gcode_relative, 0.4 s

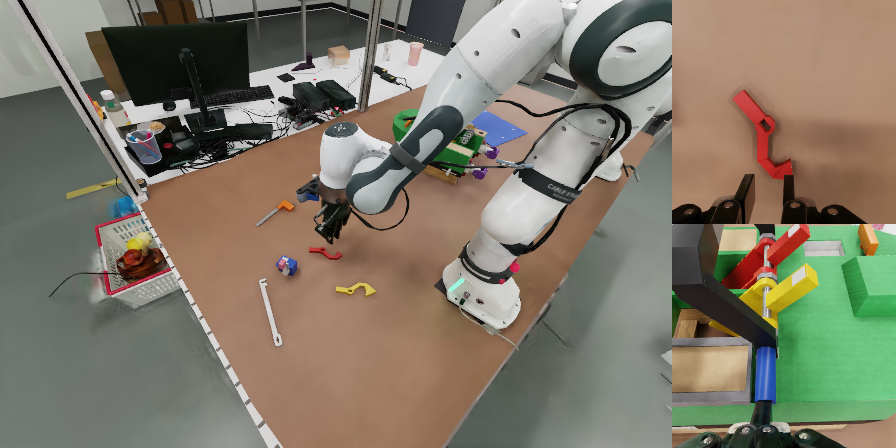R 504 -59 163, -15 65 -75, 98 22 0, 0. L 340 781 90, 0 -1 -100, 16 -99 1, 24. Camera -50 1170 752, 47 -48 -74, -66 -75 7

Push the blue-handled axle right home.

T2 G91 G1 X0.0 Y0.0 Z0.0 A0.0 B0.0 C0.0 S24.1
